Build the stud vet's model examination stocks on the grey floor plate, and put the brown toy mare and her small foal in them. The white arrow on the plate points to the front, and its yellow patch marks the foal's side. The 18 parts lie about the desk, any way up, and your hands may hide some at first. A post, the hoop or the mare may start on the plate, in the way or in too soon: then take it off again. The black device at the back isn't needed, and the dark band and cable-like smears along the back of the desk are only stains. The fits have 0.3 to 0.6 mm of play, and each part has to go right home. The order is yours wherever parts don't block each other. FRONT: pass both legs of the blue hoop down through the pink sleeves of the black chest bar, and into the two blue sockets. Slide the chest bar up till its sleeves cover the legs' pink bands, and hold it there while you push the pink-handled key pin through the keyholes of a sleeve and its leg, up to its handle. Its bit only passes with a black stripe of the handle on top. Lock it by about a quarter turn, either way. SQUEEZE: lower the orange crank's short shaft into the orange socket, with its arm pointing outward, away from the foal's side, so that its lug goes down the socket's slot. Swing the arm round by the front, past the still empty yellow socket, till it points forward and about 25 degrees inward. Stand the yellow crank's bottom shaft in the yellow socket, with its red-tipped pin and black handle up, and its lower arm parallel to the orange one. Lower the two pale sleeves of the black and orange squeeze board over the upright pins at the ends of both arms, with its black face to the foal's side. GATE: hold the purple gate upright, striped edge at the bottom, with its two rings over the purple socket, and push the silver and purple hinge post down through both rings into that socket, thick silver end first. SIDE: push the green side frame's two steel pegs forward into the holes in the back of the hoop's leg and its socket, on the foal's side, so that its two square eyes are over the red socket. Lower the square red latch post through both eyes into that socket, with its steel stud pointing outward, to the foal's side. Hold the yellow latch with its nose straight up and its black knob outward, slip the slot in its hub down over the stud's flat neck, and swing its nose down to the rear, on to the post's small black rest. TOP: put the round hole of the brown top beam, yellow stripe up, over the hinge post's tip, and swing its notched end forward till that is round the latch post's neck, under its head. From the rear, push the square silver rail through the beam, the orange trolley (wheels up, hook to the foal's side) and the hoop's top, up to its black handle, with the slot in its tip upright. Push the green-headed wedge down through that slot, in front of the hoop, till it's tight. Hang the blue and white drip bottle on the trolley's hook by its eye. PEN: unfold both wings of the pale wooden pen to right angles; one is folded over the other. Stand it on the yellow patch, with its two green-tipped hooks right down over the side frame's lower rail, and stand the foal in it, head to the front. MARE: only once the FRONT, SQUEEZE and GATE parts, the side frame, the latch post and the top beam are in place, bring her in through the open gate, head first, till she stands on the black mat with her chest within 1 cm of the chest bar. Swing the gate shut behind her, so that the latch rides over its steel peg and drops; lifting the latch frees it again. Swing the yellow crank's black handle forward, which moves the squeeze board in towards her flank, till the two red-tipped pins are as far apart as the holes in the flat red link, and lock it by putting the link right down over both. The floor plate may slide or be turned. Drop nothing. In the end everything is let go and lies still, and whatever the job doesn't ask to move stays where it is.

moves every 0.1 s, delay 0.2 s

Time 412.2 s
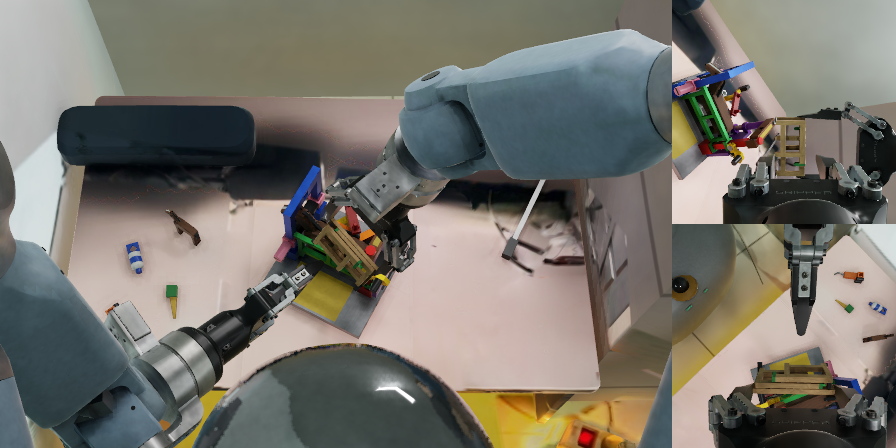C564 R504744358470595499435480573086e575604324 L495738349563540566542410514047e425624321

R499498499
R499498500
hold
hold
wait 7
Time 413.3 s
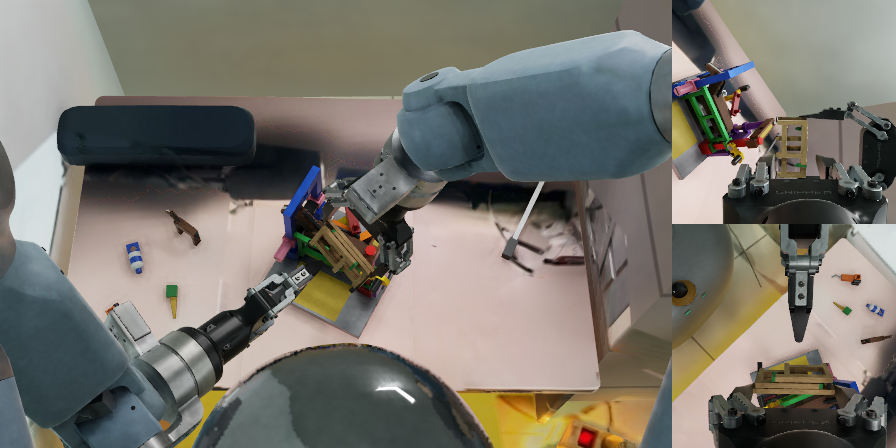C564 R504744357470595499435480573086e576604324 L495738349563540566542410514047e426624321

L505504506501501500500
L510506510502501499500
L512506511
L507503506
L506503506
L506504507
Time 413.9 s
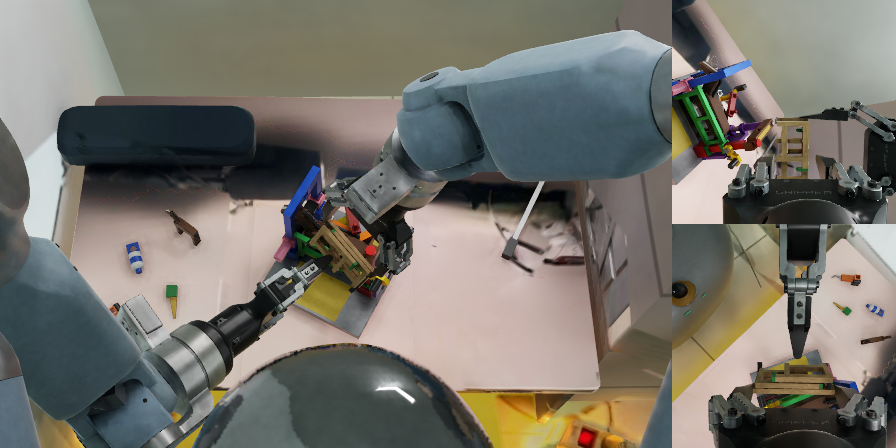C564 R504744357470595499435480573086e576604324 L498740352564538566541410512047e427627323

L506503507
L504502504
L504502504
L505503504
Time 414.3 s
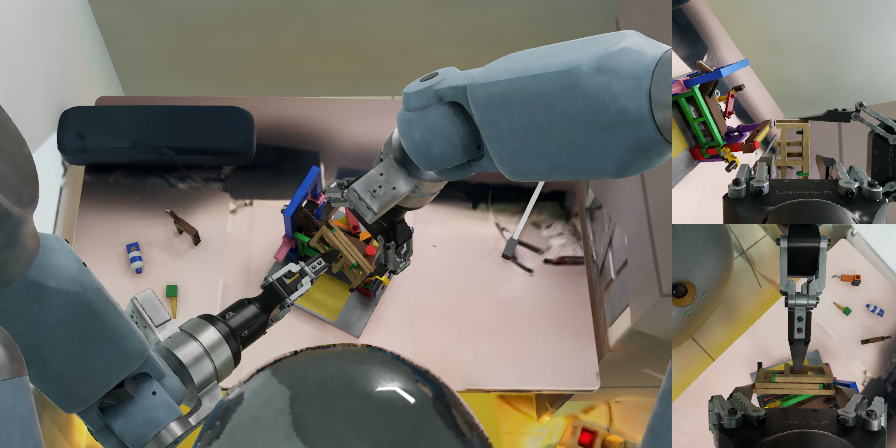C564 R504744357470595499435480573086e576604324 L500741354564538566541410512047e428628323

L505503506
L505503505
L503501503e495504500
L502500501e494503500
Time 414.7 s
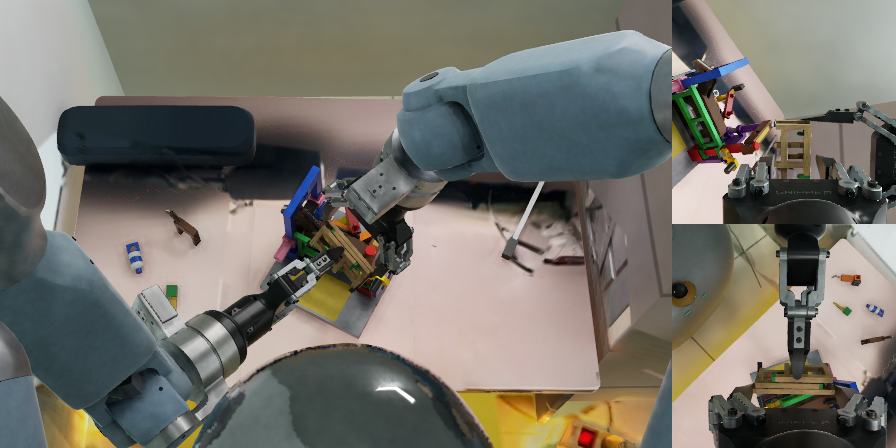C564 R504744357470595499435480573086e576604324 L501742356564538566542410512047e428628324

L500500502500500500460
L500500501500500500460
L500500501500500500464
L500501501500500500467
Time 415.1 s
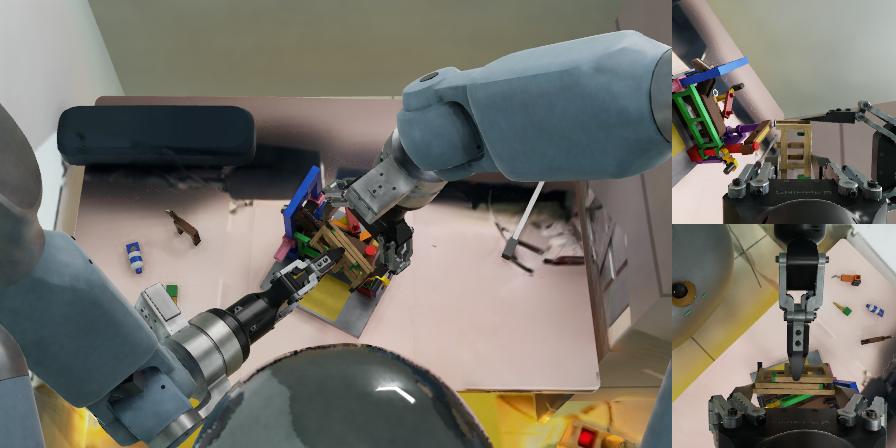C564 R504744357470595499435480573086e576604324 L502742356565538566541410512033e428629324

L500501501500500500467
L499500501500500500467
L499500501
L499501502
L499501502
L499500502
L499500501
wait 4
R501501502503493501490
R501502505506486501490
R502502505507484502490
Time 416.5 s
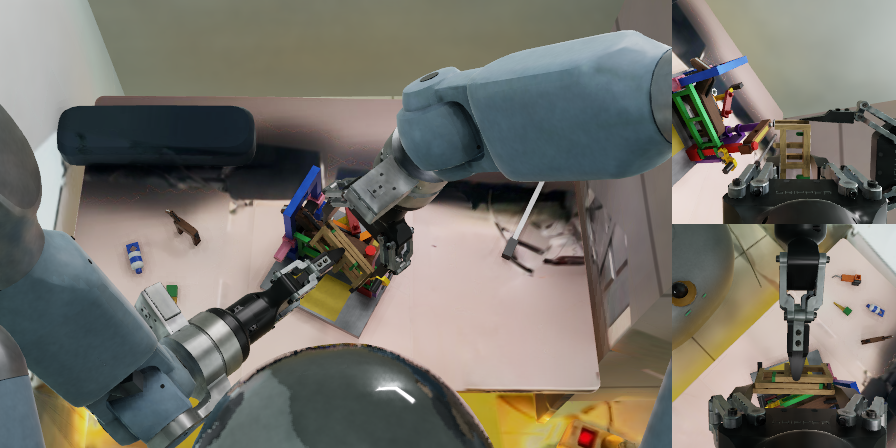C564 R504744358469595500432478570086e576604324 L502742356565538566541410512033e428629324

R502502505507484502490
R502502505507484502490
R501502505507484502490
R501502505507485501490
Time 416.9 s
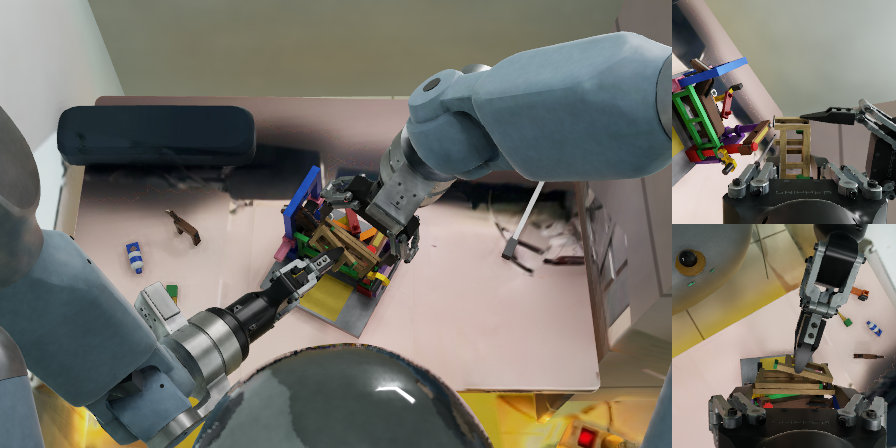C564 R504744361466594502418469548086e577604324 L502742356565538566541410512033e427629324

R500501505507484501490
R500501506507484502490
R500501506507484502490e508506501
R499501506507485502490
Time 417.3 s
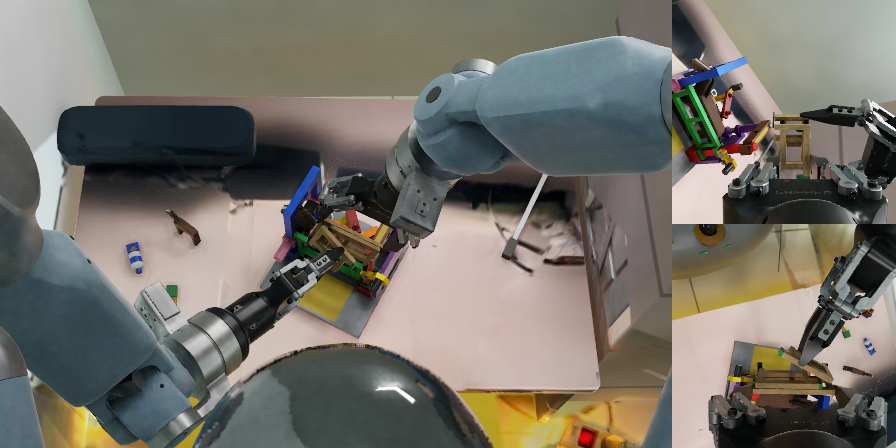C564 R504745363463593504410463523086e578605324 L502742356565538566541410512033e427629324

R498501506507485502490
R498501506508484502490
R498500506508484502490
R497500505507484502490
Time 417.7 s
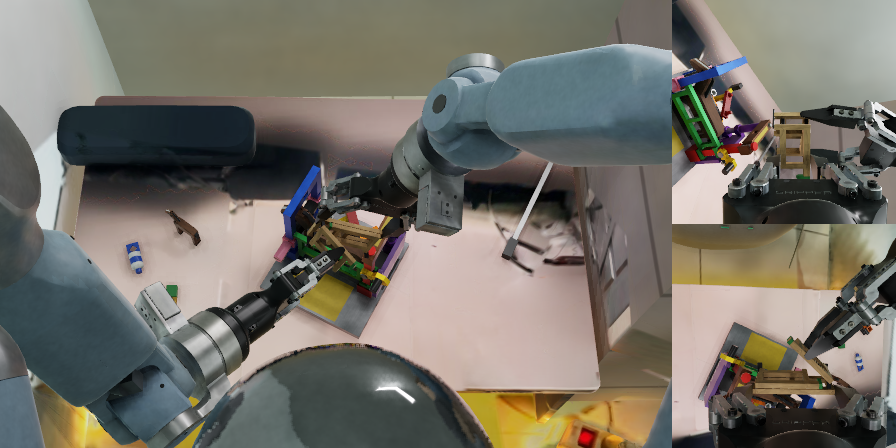C564 R504745366459591505409459496086e580607325 L502742356565538566541410512033e427629324

R497500505507484502490
R496500505507484502490
R496500505507485502490
R496499504507484502490
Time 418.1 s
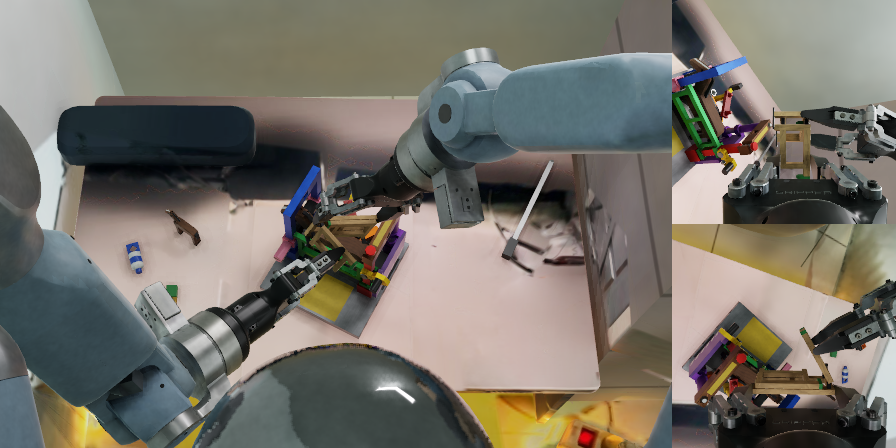C564 R502744368454589504414458470086e582609325 L502742356565538566541410512033e427629324

R496499504507484502490
R497500502504491501490
R497500502504492501490
R496499503507486501490
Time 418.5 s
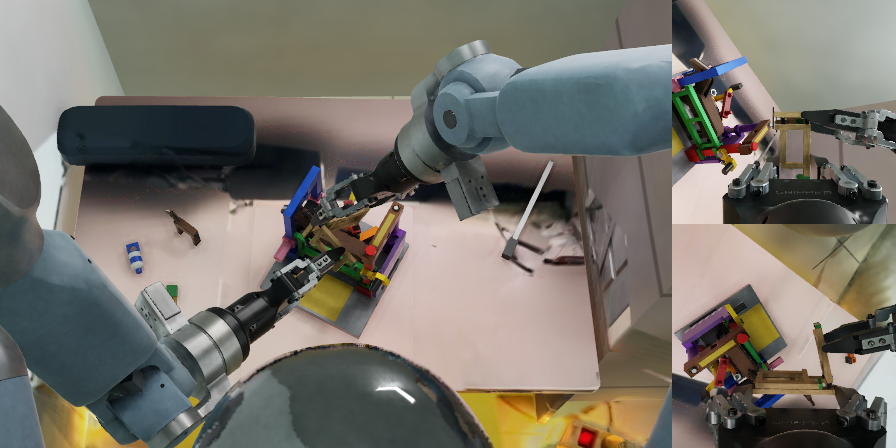C564 R501744370451587503423459450086e583611326 L502742356565538566541410512033e427629324

R497500502504491501490
R497500502504491501490
R495499502506486502490
R496500501504491501490
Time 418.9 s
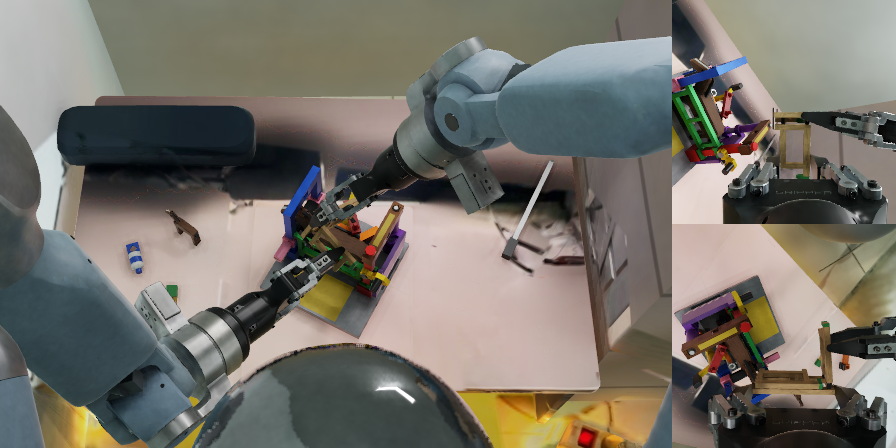C564 R499743371449586501436463433086e582612327 L502742356565538566541410512033e427629324

R499501500
hold
hold
hold
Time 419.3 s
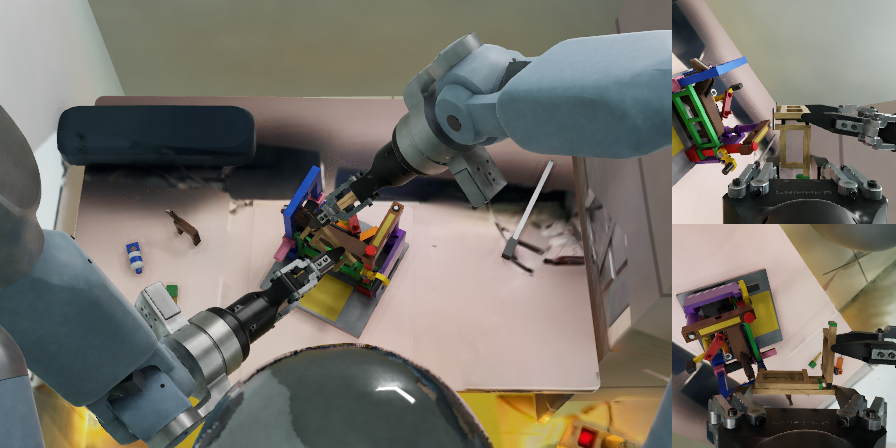C564 R498743371448586501439464429086e582612327 L502742356565538566541410512033e427629324

L500501500500499500515
L500501500500500500515
L500500500500500500513
L503497500501501499505
L504496499
L504496499
